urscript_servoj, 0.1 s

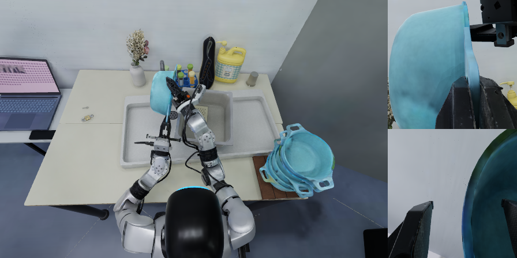R joints -79 6 -9 20 84 18 -28, 451 62 385, 81 52 25, 36 -12 -93, 44. L joints -33 30 -27 -24 -17 3 33, 363 75 295, 83 -17 53, -13 -99 -10, 5. Camera -21 27 868, 51 -7 -86, -4 -100 5
servoj([-1.3742, 0.1123, -0.1630, 0.3542, 1.4634, 0.3107, -0.4836]) # right
rq_move(119) # right
servoj([-0.5765, 0.5276, -0.4697, -0.4144, -0.3004, 0.0446, 0.5697]) # left
rq_move(240) # left

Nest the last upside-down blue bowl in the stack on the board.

servoj([-1.3693, 0.1155, -0.1617, 0.3542, 1.4592, 0.3059, -0.4687]) # right
rq_move(255) # right
rq_move(255) # left
